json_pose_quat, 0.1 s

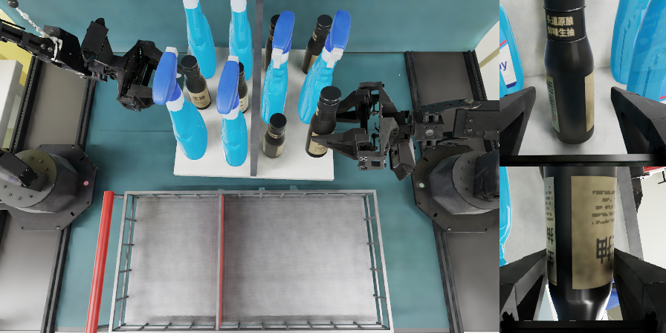R 68 -120 217, 10 92 -38, -96 18 20, 41. L 214 176 130, -20 -98 -1, -98 20 -3, 58. Camera -140 5 688, 28 1 -96, 0 -100 0
{"right": {"position": [0.068, -0.120, 0.217], "rotation": [0.371, -0.486, 0.674, 0.414], "gripper": 0.041}, "left": {"position": [0.214, 0.176, 0.130], "rotation": [0.539, 0.439, -0.558, 0.453], "gripper": 0.058}}

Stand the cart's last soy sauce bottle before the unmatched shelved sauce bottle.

{"right": {"position": [0.078, -0.134, 0.183], "rotation": [0.387, -0.537, 0.629, 0.408], "gripper": 0.000}}
